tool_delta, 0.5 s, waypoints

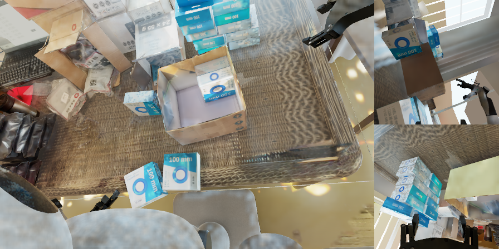R 179 400 366, -45 77 46, -49 22 -84, 69. L -437 609 26, 68 -12 73, 14 -95 -28, 68. Camera 718, -26 89 37, 96 28 0

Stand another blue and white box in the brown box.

R500500500500500500500 L414439461518522467502
